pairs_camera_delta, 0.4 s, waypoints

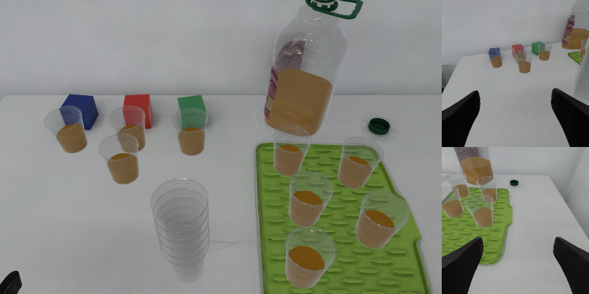R 320 165 384, 4 -37 93, 100 0 -4, 83. L -251 133 364, 14 -50 85, 98 16 -7, 83. Camera 511, 0 -70 -71

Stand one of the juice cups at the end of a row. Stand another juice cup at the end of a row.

R: position x=-37 y=-41 z=+20 rotation rx=-18.7 ry=-5.8 rz=-18.1 grip=-1 | L: position x=+118 y=-39 z=-7 rotation rx=-14.1 ry=+11.1 rz=+20.9 grip=-1
